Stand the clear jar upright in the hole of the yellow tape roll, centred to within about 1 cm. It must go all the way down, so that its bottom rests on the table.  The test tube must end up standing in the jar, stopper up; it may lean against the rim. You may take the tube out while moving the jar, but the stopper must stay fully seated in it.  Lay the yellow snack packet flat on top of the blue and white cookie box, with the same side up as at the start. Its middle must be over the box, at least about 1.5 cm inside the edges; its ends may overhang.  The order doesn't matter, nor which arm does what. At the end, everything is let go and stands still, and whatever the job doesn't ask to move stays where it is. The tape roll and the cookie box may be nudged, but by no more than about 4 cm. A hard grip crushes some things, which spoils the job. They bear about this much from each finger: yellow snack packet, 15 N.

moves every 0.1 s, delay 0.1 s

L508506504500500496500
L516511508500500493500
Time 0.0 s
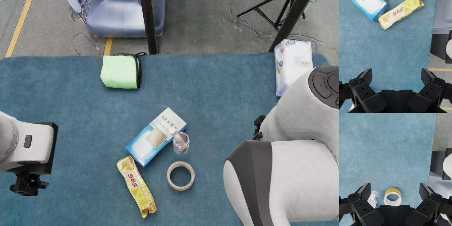C567 R546644282504600497502497400085e546559165 L421643281499600500501500400085e422560162

L528519513500500488500
L535527517500500484500
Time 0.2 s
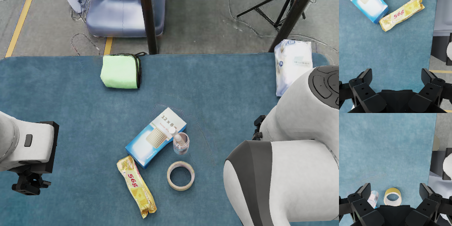C567 R546644282504600497502497400085e546559165 L422643281501600501502501400085e422560162

L534530517499501484500
L535533517499501483500
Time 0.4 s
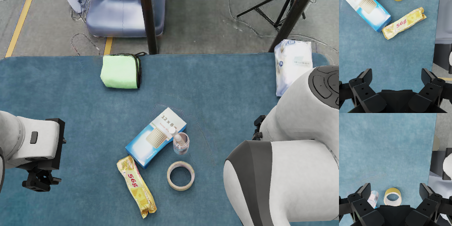C567 R546644282504600497502497400085e546559165 L428645284510600502502502400085e420558165

L535533518499501483500
L536532518499501483500
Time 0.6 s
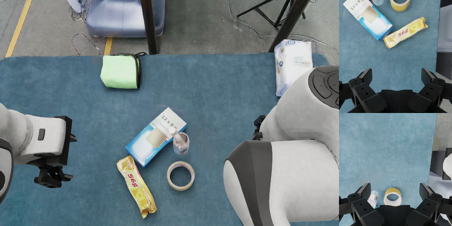C567 R546644282504600497502497400085e546559165 L434649286518598502502501400085e418557169

L536533518499501483500
L537533519499501483500
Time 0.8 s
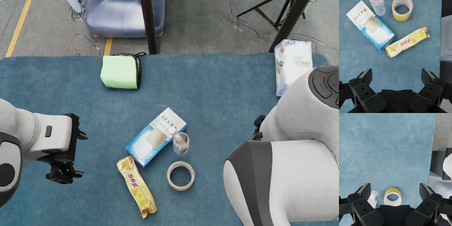C567 R546644282504600497502497400085e546559165 L438652288525597502503501400085e417555172

L536533519499501484500
L536533519499501484500
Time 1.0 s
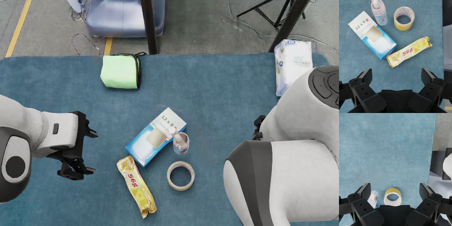C567 R546644282504600497502497400085e546559165 L445656291535594502502501400085e416554179

L536533519500501483500
L535532520500501484500
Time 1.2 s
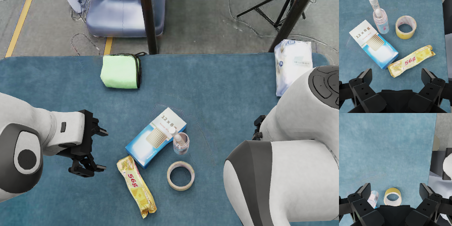C567 R546644282504600497502497400085e546559165 L449659293541591501502500400085e415553183

L534531521500501484500
L535531523500501484500
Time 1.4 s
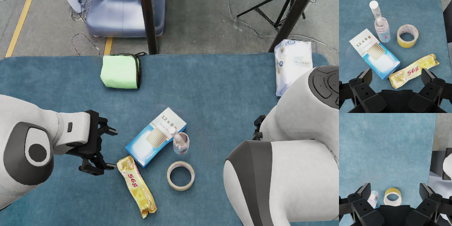C567 R546644282504600497502497400085e546559165 L455663295550587502502500400085e415552190

L534530524500501485500
L534532525500501485500
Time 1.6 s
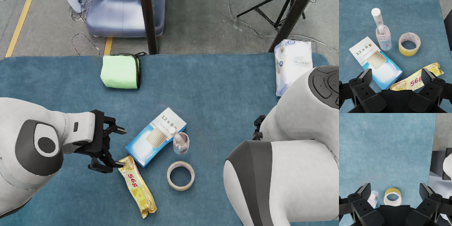C567 R546644282504600497502497400085e546559165 L461667296558582501502500400085e416551196

L534533526500501486500
L533531524500501486500
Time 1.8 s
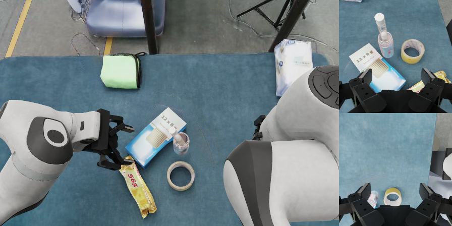C567 R546644282504600497502497400085e546559165 L468671300566575502503500400085e419551205

L524525519499501490500
L520521517499501491500
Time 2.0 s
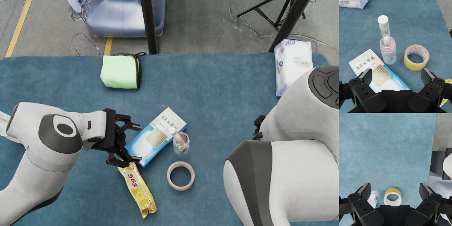C567 R546644282504600497502497400085e546559165 L472674302570571502503500400085e421552211

L518516515500501491500
L517513514501501491500
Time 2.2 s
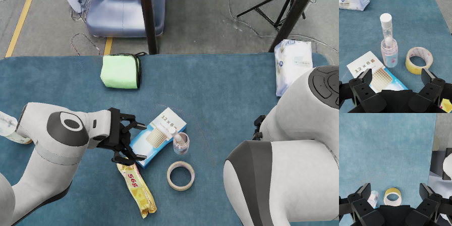C567 R546644282504600497502497400085e546559165 L475678304573568501502499400085e425553218

L516513512501501492500
L513513510500501494500
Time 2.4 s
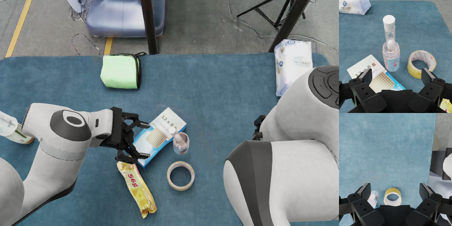C567 R546644282504600497502497400085e546559165 L478679305576565501502500400085e426554221

L512512509500501495500
L511511508500501495500
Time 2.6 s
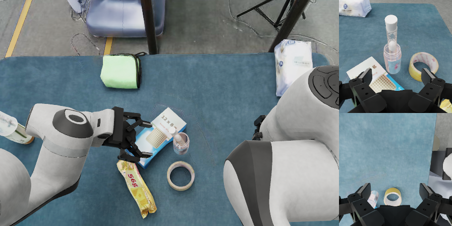C567 R546644282504600497502497400085e546559165 L479680306578563501502499400085e427555223

L511510508500501495500
L511510507500501495500
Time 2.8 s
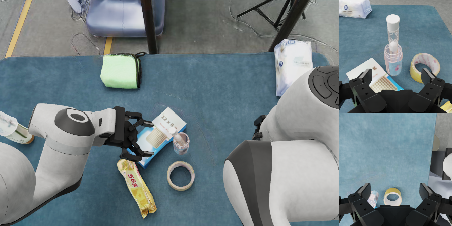C567 R546644282504600497502497400085e546559165 L480681307579561501502499400085e428556226

L510510507501501495500
L508508505501501496500
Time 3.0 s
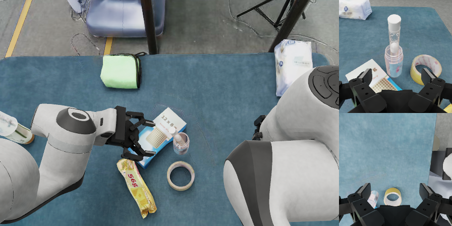C567 R546644282504600497502497400085e546559165 L482682308580560501502499400085e429556227

L506507504
L505505503
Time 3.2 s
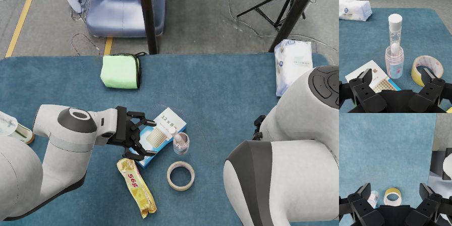C567 R546644282504600497502497400085e546559165 L482683308581559501502499400085e429557228

L504504503
L504504503
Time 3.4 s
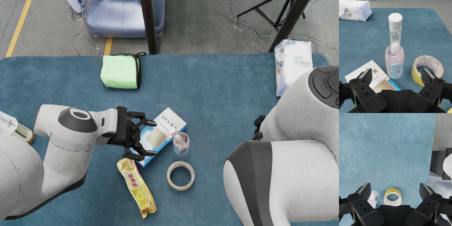C567 R546644282504600497502497400085e546559165 L482683308581558501502499400085e430557229

L504504503
L503504502
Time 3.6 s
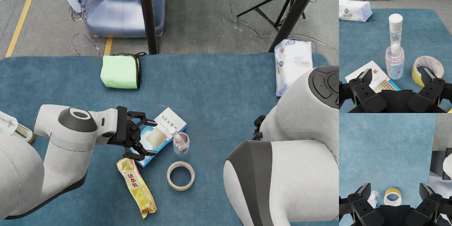C567 R546644282504600497502497400085e546559165 L483683308582558501502499400085e430557229

L502504502
L501503501
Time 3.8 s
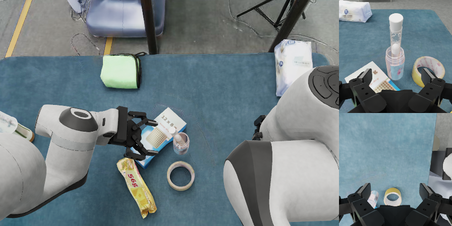C567 R546644282504600497502497400085e546559165 L483683308582557501501500400085e430558230

L500501501
hold
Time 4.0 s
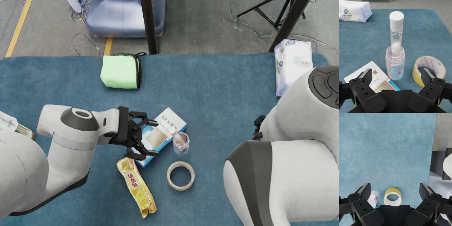C567 R546644282504600497502497400085e546559165 L484684309582557501501500400085e431558231

L499498500
L499498500
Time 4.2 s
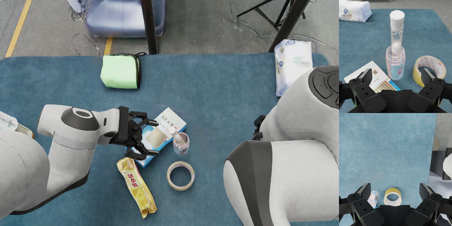C567 R546644282504600497502497400085e546559165 L484684309582557501501499400085e431558231

L499498499
L499498499
L499498499
L499498499
L500498499
L500498499
L500498499
L500498499
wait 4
L510505500
L521513500
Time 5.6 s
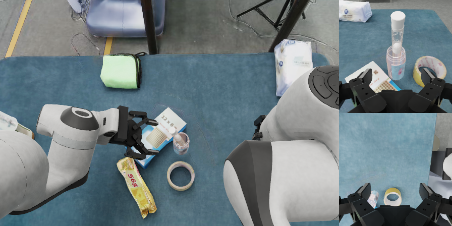C567 R546644282504600497502497400085e546559165 L484684309582557501501500400085e431558231

L532521501
L536530503
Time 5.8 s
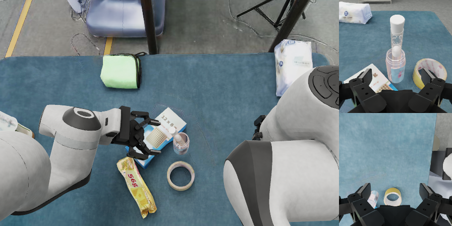C567 R546644282504600497502497400085e546559165 L485684309583556501501500400085e431558231

L535536504499500503500
L525533506499500503500
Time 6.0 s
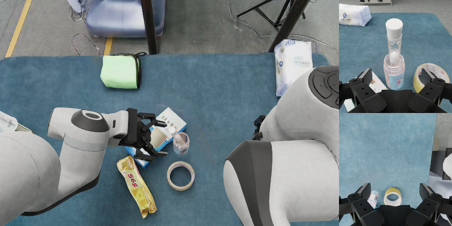C567 R546644282504600497502497400085e546559165 L492685308584555501501500400085e433559232

L521531508500500503500
L517528509500499503500
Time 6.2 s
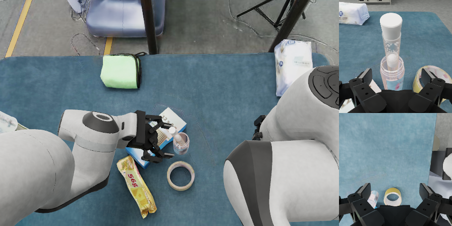C567 R546644282504600497502497400085e546559165 L496688307583555500501499400085e435560235

L516525509500499503500
L515524507500500503500
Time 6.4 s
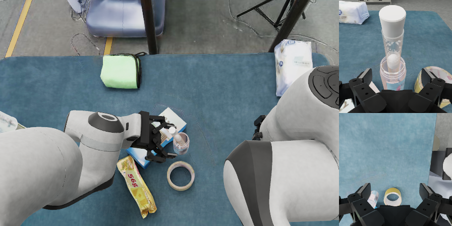C567 R546644282504600497502497400085e546559165 L498691308583555501501499400085e437562236

L514522506500500503500
L512521506
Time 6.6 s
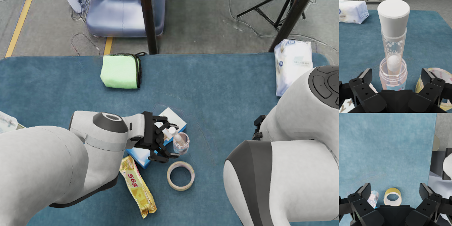C567 R546644282504600497502497400085e546559165 L500692308583555500501499400085e438563238

L511520506
L510520506
